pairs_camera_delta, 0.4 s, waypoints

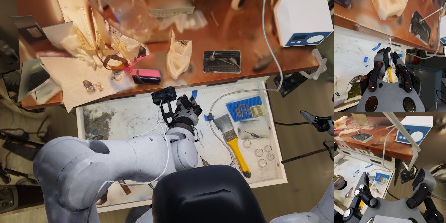R 457 -35 973, -49 -77 41, 87 -48 12, 121. L 74 -35 1007, 21 -62 75, 82 -30 -48, 6. Camera 1275, 0 -20 -98

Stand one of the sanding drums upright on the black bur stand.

L: position x=+45 y=-70 z=-44 rotation rx=+17.1 ry=-11.4 rz=+21.6 grip=-6
